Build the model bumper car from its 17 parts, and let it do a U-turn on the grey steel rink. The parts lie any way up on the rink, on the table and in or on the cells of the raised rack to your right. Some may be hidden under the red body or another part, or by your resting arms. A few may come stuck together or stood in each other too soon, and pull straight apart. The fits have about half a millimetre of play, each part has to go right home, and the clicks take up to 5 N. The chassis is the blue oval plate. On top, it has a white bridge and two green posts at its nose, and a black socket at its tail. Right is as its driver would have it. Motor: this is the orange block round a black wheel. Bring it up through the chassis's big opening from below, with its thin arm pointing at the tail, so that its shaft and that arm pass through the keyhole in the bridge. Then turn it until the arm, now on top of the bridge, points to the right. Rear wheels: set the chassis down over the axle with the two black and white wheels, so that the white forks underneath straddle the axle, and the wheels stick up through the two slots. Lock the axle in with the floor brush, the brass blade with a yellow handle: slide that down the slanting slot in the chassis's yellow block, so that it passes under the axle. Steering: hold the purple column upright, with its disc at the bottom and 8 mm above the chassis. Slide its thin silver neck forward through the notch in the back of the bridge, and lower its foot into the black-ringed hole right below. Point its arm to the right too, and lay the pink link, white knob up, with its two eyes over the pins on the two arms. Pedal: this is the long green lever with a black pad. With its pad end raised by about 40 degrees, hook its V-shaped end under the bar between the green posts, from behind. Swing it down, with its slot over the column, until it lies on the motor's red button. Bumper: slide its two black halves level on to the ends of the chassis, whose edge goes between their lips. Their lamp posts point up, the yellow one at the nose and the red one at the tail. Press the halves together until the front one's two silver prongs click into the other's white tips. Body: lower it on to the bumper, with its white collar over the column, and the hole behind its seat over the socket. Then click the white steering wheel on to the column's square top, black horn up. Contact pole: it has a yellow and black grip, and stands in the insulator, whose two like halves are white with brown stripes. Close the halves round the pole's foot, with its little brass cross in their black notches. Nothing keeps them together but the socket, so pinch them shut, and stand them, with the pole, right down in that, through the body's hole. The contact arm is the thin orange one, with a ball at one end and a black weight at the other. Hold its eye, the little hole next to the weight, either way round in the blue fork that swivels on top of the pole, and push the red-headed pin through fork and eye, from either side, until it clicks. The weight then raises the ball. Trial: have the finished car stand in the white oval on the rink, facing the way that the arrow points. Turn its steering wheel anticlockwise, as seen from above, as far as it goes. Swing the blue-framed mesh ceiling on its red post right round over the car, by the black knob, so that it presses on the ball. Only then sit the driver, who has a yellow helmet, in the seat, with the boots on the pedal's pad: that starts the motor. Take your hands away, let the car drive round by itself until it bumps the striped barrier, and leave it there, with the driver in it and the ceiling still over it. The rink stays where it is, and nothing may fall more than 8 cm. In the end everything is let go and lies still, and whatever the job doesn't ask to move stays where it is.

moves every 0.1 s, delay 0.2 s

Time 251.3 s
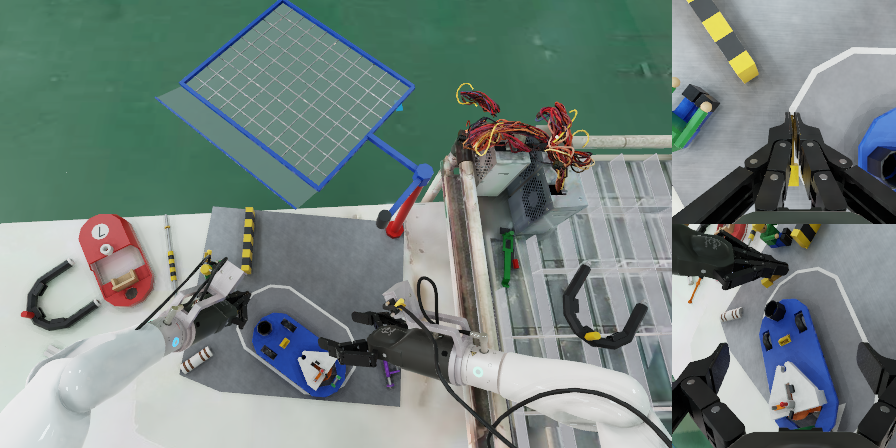C570 R508700270423558527563558551098e593617195 L463725291530587538583496444002e424612203

L498501498
L498501499
L498501499
L498501499
